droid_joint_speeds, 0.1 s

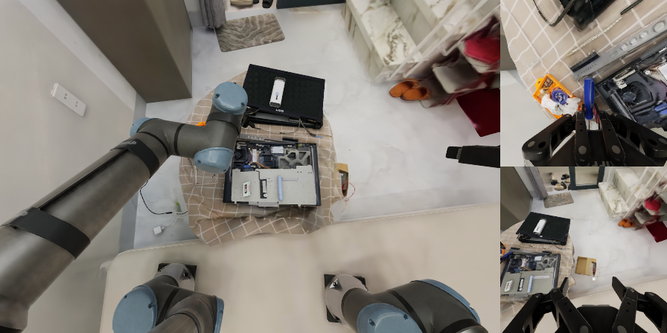R joints -72 -54 -111 -78 81 15, 374 -370 325, 48 -1 -88, 0 -100 1, 88. L joints -98 -101 -111 -58 107 26, 497 177 26, 4 29 -96, -57 -78 -26, 22. Camera 228 23 628, 32 4 -95, 5 -100 -3

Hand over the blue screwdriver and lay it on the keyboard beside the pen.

[0.00, 0.00, 0.00, 0.00, 0.00, 0.00, 0.00, 0.00, 0.00, 0.00, 0.00, 0.00, 0.00, 1.00]
